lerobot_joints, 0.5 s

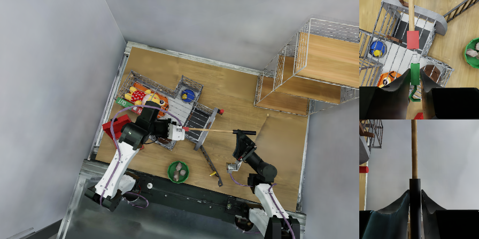R joints 11 79 22 68 -47 -90, 342 -139 237, 52 84 12, -18 -3 98, 18. L joints -15 82 86 -64 39 61, 293 148 247, 23 -71 -67, -97 -16 -17, 14. Camera 172 93 1117, 19 4 -98, 23 -97 0
{"right_j1.pos": 11.0, "right_j2.pos": 79.4, "right_j3.pos": 21.8, "right_j4.pos": 68.3, "right_j5.pos": -47.3, "right_j6.pos": -90.4, "right_grip.pos": 22, "left_j1.pos": -14.7, "left_j2.pos": 81.7, "left_j3.pos": 86.3, "left_j4.pos": -63.9, "left_j5.pos": 38.8, "left_j6.pos": 60.5, "left_grip.pos": 18}

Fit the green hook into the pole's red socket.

{"right_j1.pos": 11.0, "right_j2.pos": 79.4, "right_j3.pos": 21.8, "right_j4.pos": 68.3, "right_j5.pos": -47.3, "right_j6.pos": -90.4, "right_grip.pos": 0, "left_j1.pos": -15.0, "left_j2.pos": 82.0, "left_j3.pos": 87.3, "left_j4.pos": -63.5, "left_j5.pos": 38.7, "left_j6.pos": 60.0, "left_grip.pos": 0}
